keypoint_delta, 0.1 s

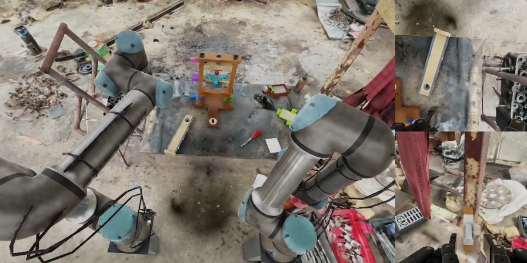R 581 926 485, 73 58 37, 45 1 -90, 40. L -187 711 635, 1 98 20, -100 1 3, 82. Camera 1015, 2 84 54, 100 -2 0

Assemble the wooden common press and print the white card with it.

R501501501502500496498500504 L500500500500500500500500500
